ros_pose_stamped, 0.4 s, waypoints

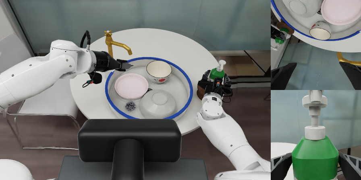R 623 -399 143, 93 -36 0, -36 -93 1, 62. L 531 45 299, 58 -61 -55, 57 78 -26, 71. Camera -54 -11 818, 65 0 -76, 1 -100 0
right_pose: {position: {x: 0.6226, y: -0.3991, z: 0.1428}, orientation: {x: 0.694, y: -0.126, z: 0.696, w: 0.131}}
right_gripper: {position: 0.0625}
left_pose: {position: {x: 0.5307, y: 0.0448, z: 0.2994}, orientation: {x: 0.215, y: 0.853, z: -0.254, w: 0.402}}
left_gripper: {position: 0.0715}

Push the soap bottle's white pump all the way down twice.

right_pose: {position: {x: 0.6217, y: -0.3975, z: 0.1413}, orientation: {x: 0.696, y: -0.124, z: 0.694, w: 0.133}}
right_gripper: {position: 0.0728}
left_pose: {position: {x: 0.5307, y: 0.0449, z: 0.2992}, orientation: {x: 0.215, y: 0.853, z: -0.254, w: 0.402}}
left_gripper: {position: 0.0728}
